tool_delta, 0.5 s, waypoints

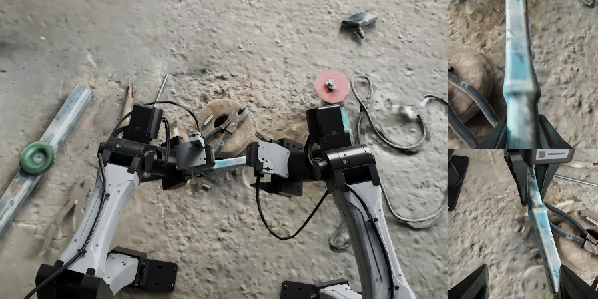R 68 807 184, -71 70 7, 6 -4 100, 55. L -52 886 209, 68 73 3, 14 -8 -99, 23. Camera 1049, 0 96 27, 100 0 0

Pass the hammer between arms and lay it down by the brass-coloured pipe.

R522467478504486503501 L489451451523518494477
